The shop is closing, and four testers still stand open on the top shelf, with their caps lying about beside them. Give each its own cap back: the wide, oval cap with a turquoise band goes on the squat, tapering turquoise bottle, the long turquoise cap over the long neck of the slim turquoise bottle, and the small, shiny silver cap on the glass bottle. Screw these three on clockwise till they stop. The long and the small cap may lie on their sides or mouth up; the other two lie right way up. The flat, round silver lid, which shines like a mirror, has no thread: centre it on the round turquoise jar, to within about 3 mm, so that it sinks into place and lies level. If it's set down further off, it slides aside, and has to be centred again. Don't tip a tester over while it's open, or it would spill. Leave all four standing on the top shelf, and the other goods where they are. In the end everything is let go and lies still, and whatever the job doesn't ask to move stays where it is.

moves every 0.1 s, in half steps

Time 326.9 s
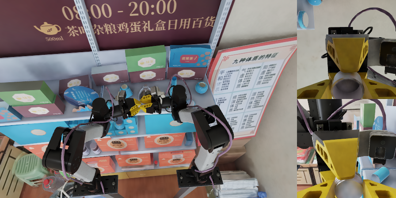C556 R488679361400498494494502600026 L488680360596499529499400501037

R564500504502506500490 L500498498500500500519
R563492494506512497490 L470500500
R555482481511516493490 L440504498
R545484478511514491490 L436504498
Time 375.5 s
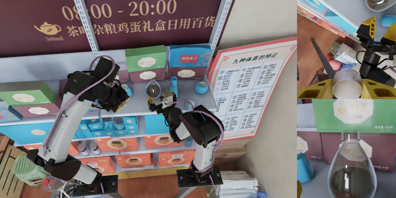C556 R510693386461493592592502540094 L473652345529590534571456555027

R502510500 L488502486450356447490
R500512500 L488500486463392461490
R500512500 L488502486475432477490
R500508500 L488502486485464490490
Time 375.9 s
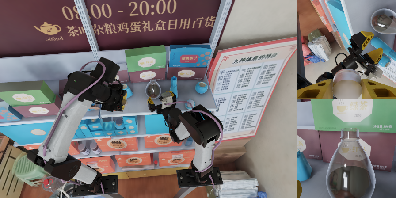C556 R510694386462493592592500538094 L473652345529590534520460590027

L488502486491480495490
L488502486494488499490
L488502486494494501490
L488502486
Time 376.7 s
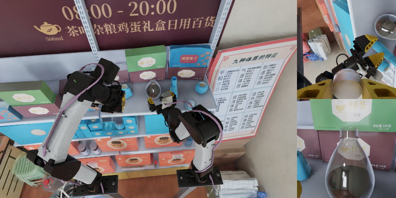C556 R510694386462493592593500538094 L472653343527591531514464592027

L498496498
hold
hold
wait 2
R491508527
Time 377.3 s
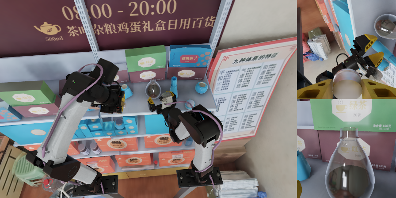C556 R510694386462493592593500538094 L471652343528591532514464592027

R481514554
R478518562
R482522560
R489522551
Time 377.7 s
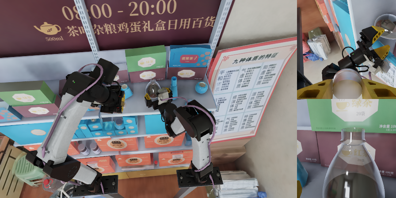C556 R505696395462492592593500538094 L471652343528591532514464592027

R494522550
R495520542
R498518532
R499520524
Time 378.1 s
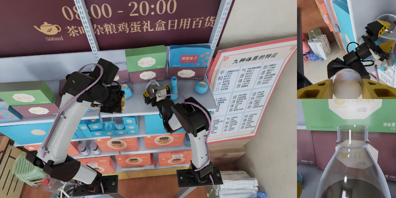C556 R503698401462492592593500538094 L471652343528591532514464592027

R501522520
R503524521
R503520521
R503516521
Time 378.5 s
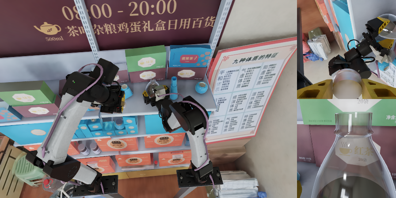C556 R502701402462494592592500538094 L471652343528591532514464592027

R504514519
R504510515
R507506511
R507502507
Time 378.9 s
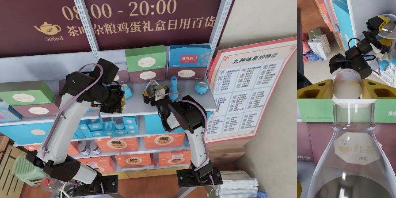C556 R502702404462494592593500538094 L471652343528591532514464592027

R507502507
R507502507
R507502507
R507502507
R503500504
hold
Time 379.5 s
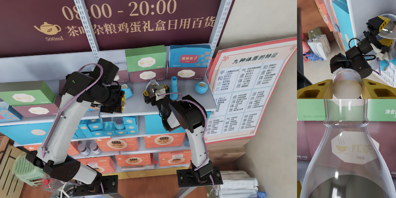C556 R503703405462494593593500538094 L472652343528591532514464592027

hold
hold
hold
hold
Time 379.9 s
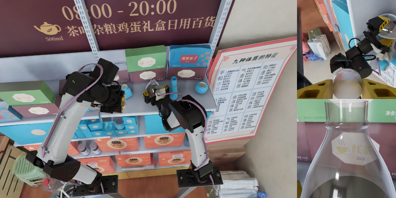C556 R503703405462494592593500538094 L472652343528591532514463592027

R500500500500500502460
R500500500500500502460
R502498500500500502460
R502498500500500502460
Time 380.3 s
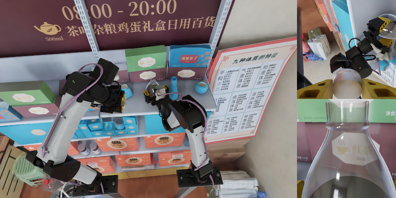C556 R503703405462494592593500538086 L472652343528591532514463592027

R500468500502500502460
R500438500506500503490
R500410500509500505490
R500410498511500505490
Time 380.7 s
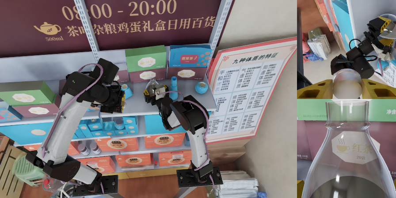C556 R503702405462498593593500538086 L472652343528591532514463592027

R496386487519500508490
R489360476527500511490
R482336467532500514490
R486348470532500514490
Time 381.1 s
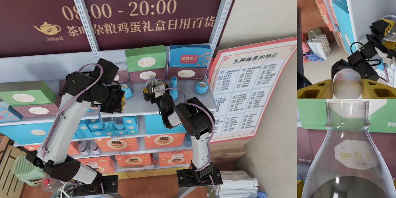C556 R502697404462500592592500538086 L472652343528591532514463592027

R474374450528500514490
R470404434523502509490
R464420421519502506490
R458420416521502507490
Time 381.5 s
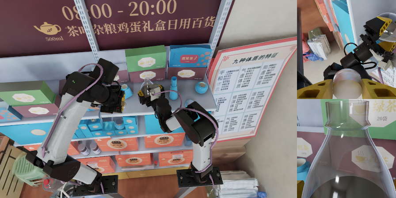C556 R494692394459499591591499541086 L472652343528591532514463592027

R462416421525504509490
R469418424525506511490
R473428426525508513490
R473432428525508513490
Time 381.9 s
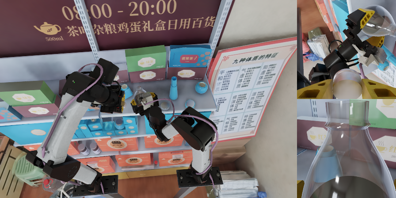C556 R485695382457503590590495543086 L472652343528591532514463592027

R474432432526510515490
R474438434526508517490
R474452436524510517490
R475468440520510517490
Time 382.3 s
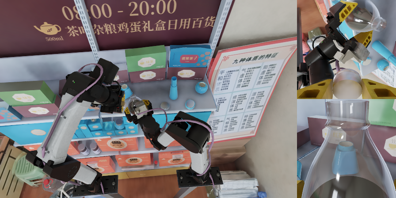C556 R478696371456500590590493544086 L472652343528591532514463592027

R473478440516510514490
R473478440516508516490
R473474442516508516490
R464474453516508516490
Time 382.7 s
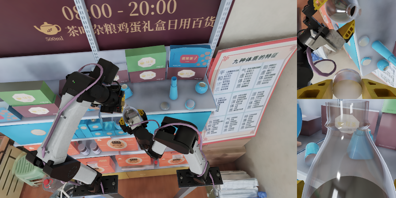C556 R471704361456502590589488544086 L472652343528591532514463592027

R452474462514508516490
R445470473514508518490
R438470480512508518490 L491528509492494503490
R435474488512506516490 L480554518483490508490
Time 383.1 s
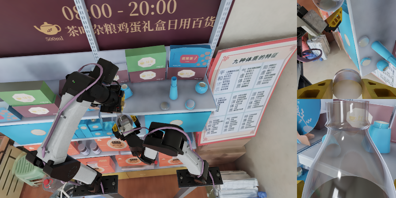C556 R462709356456502590589486544086 L471652343528591532513463592027

R430480493510506513490 L473580525474486513490
R454474496509506511490 L472592527468486514490
R478464495509504511490 L475594525468486514490
R496456498509504511490 L473588521470488512490
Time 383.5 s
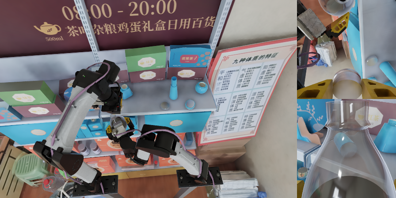C556 R454713355457501590589485543086 L466664348519596521507477597027

R500454498508504513490 L480564512479492509490
R498454498508504513490 L483554508481492508490
R498454498508504515490 L485548506481494508490
R496454498506502515490 L483550504481494508490
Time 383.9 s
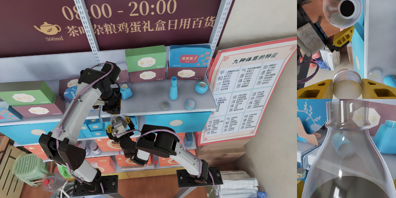C556 R454712356458500591590484541086 L464673352515598513503487599027

R494458497506500515490 L484548502481494508490
R496466498505500511490 L486542498483494506490
R496472498503500508490 L489534495485496506490
R498478498501500506490 L489534495485496506490
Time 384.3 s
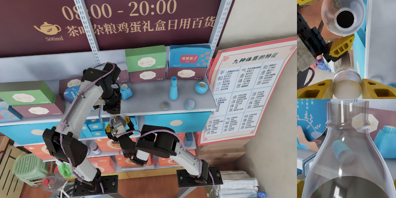C556 R454709355459497591591487540086 L462677353513599509501491600027

R498482500 L489532493485496506490
R498486500 L487534494483496506490
R500494500 L487532492485496506490
L491528491485496504490
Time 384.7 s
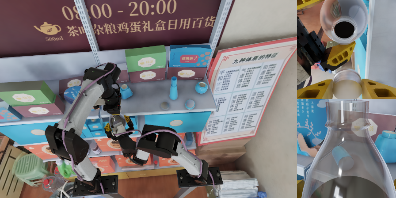C556 R454706355459495591591489540086 L461680355512599506499494600027

R500506500 L494522487487498504490
R500506500 L494518487489498505490
R500506500 L494516487489498505490
R500506500 L494516485490498503490
R500506500 L494514485490498503490
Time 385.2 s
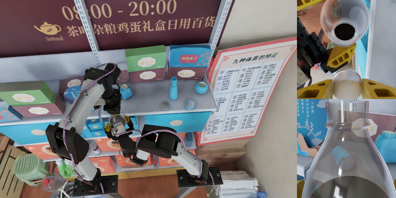C556 R454706355459495591591489540086 L461681354511599505499495600027

R500506500 L494514487492500503490
R500506500 L495508489494500503490
R500506500 L497504492
R500504500 L499502494
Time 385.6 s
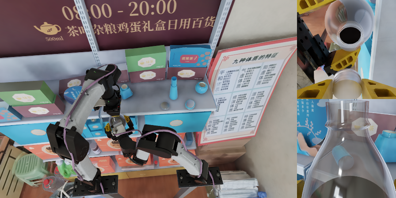C556 R454707355459495591591488540086 L460682353510599502499498600027

L499500496
hold
hold
hold
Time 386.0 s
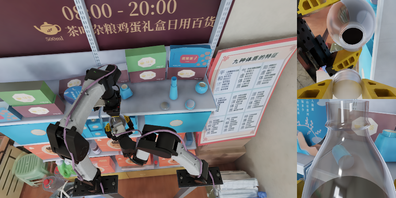C556 R454707355459496591591488540086 L460683353510600501499499600027

hold
L488502502500494500490
L475506505500488500490
L467508506500486498490
L473504509502488498490
L481500510504490497490
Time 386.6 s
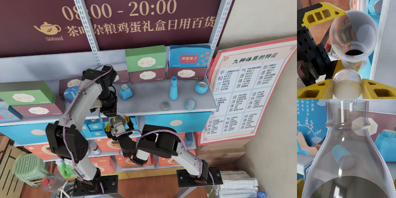C556 R454707355459496591591488540086 L455685353509600498492502600027

L487498510506492497490
L487500508506492497490
L487498508506492497490
L489496509508492497490
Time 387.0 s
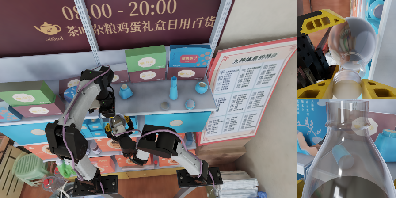C556 R454707355459496591591488540086 L453687354509600498489503599027

L489496511508492497490
L493492509508494497490
L497488508508496497490
L499488506508498497490
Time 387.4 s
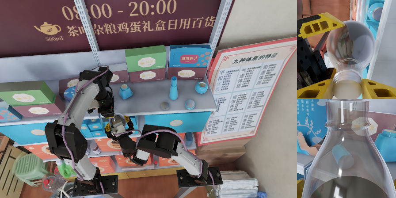C556 R454707355459496591591488540086 L452687354509600498487503599027

L499488504508498497490
L501488504508498497490
L501486504508498497490
L501486504508498497490
L500490502506498497490
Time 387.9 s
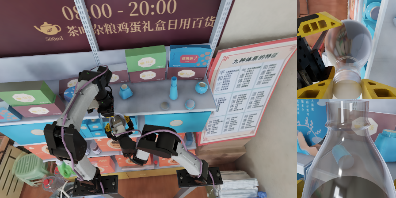C556 R454707355459496591591488540086 L452686354509600501487500599027

L500494502
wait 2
L504502501
hold
L502508498
